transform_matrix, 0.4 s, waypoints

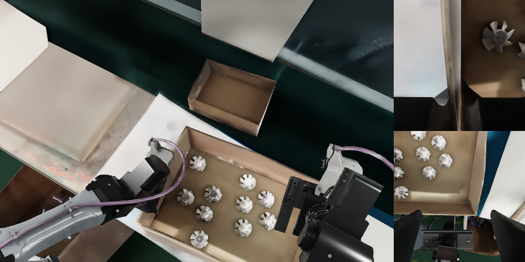R 276 -271 325, 51 -1 -86, 0 -100 1, 87. L 271 70 93, 46 -13 -88, -11 -99 10, 6. Camera 68 -115 1050, 40 14 -91, 33 -94 0
right matrix: 0.861 0.003 0.509 0.276 0.007 -1.000 -0.007 -0.271 0.509 0.010 -0.861 0.325; gripper: 0.087
left matrix: 0.883 -0.106 0.457 0.271 -0.049 -0.990 -0.134 0.070 0.466 0.096 -0.879 0.093; gripper: 0.006

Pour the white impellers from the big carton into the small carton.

right matrix: 0.861 0.003 0.509 0.276 0.007 -1.000 -0.007 -0.271 0.509 0.010 -0.861 0.326
left matrix: 0.841 -0.127 0.526 0.284 -0.019 -0.978 -0.206 0.056 0.541 0.163 -0.825 0.129; gripper: 0.000
